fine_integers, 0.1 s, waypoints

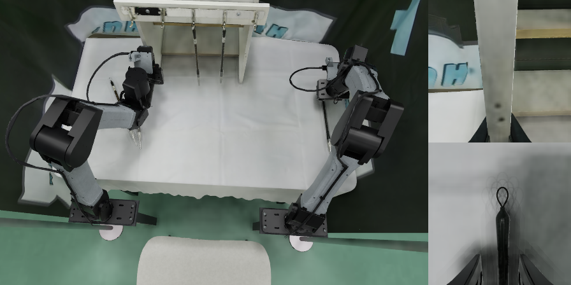R 452 -422 14, 24 2 -97, 5 -100 -1, 30. L 493 191 134, 99 3 -16, 2 -100 -1, 12. Camera -46 -47 871, 32 1 -95, 6 -100 1
45155,-42203,1415,-31009,-725,-3850,2984,49282,19063,13361,-23754,-203,-20205,1172

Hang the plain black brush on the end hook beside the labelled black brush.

45022,-42427,1107,-31043,-729,-3717,3024,49266,19054,13359,-23863,-165,-20190,530
